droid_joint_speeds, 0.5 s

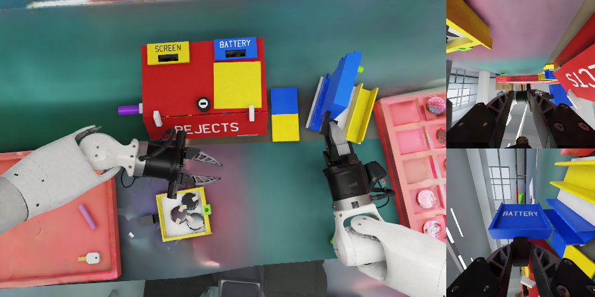R joints -44 -24 -17 -113 176 -39 53, 418 -184 137, 97 21 -8, -9 2 -100, 22. L joints 5 -43 48 -85 114 39 41, 321 55 101, -12 -93 -35, 99 -13 1, 26. Camera 301 -1 868, 9 5 -99, 0 -100 -5

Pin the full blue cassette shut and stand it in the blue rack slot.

[-0.26, -0.02, 0.27, 0.07, -0.13, 0.03, -0.08, 0.92, 0.00, 0.00, 0.00, 0.00, 0.00, 0.00, 0.00, 0.68]
